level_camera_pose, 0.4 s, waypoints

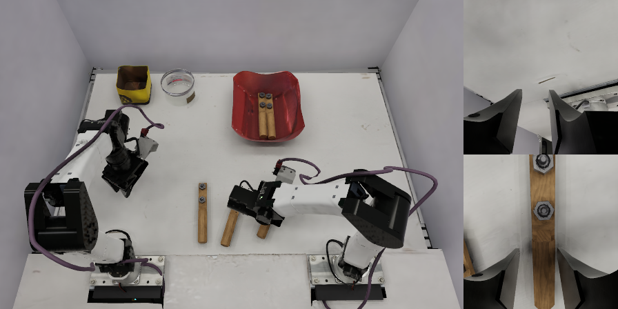R 112 947 331, 23 83 50, 91 0 -42, 45. L -315 875 374, -1 100 -1, 86 0 -50, 34. Camera 978, 0 87 49, 100 0 0
R528737333523583550591500458045 L421719344499600499586500450034

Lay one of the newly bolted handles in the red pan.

R530738332524583550591499459046 L421719344499600499586500450035
